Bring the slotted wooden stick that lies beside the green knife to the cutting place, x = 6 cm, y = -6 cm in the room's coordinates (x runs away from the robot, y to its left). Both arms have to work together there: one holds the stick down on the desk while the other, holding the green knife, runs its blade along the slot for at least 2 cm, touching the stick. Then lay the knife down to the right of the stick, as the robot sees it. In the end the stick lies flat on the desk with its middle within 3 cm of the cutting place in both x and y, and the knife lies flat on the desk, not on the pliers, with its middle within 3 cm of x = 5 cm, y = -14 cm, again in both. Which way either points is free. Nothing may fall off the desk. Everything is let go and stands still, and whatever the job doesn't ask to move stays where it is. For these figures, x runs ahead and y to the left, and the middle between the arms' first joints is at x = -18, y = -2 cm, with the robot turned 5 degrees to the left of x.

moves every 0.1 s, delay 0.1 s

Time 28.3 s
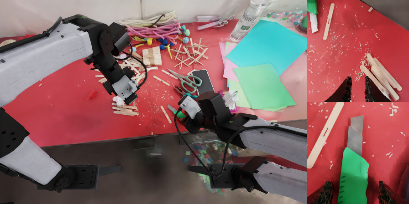C566 R528645295457582537566500575051 L478615303534590474423511437017

R501480500
R502461500
R509430501
R517411500
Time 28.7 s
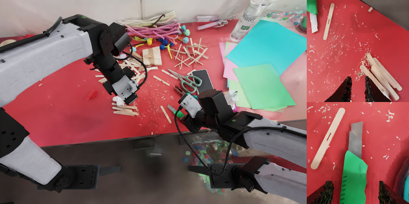C566 R527635297456580540566499575051 L478615303534590474423511437017

R528425494496500497500
R534450484492499495500
R527487475488497494500
R517503474488496496500
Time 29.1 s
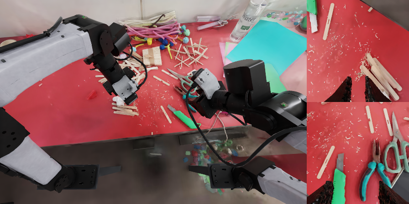C566 R535611302458578546570496572051 L478616303534590473423510437017

R507505478491495498500
R503499485495496500500
R502496489497497501500
R501494492498498502500
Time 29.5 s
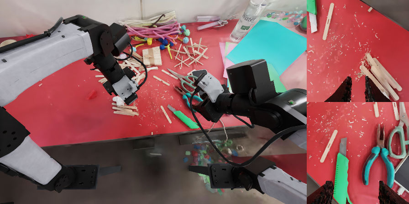C566 R536614297459583539567498574051 L478616303534590473423510437017

R500493494
R499494497
R499497499
hold
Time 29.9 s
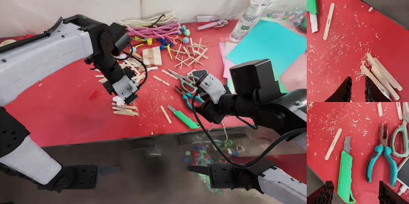C566 R536612296457582538566500575051 L478616303534590474423511437018

hold
hold
hold
hold
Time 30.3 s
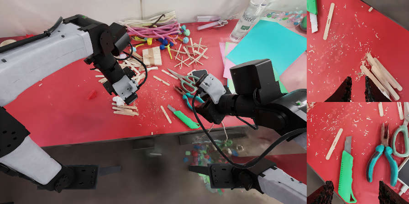C566 R536612296457582537566500575051 L478616303534590474423511437017

hold
hold
hold
hold
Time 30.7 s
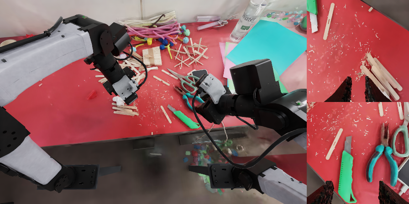C566 R536612296457582537566500575051 L478616303534590474423511437018

hold
hold
hold
hold
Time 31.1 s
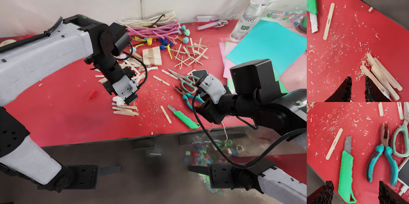C566 R536612296457582537566500575051 L478616303534590474423511437018

hold
hold
hold
hold
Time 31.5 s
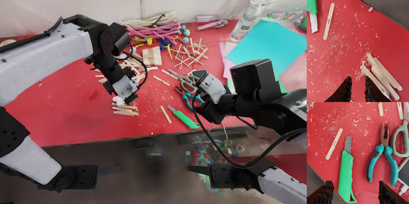C566 R536612296457582537566500575051 L478616303534590474423511437018

done
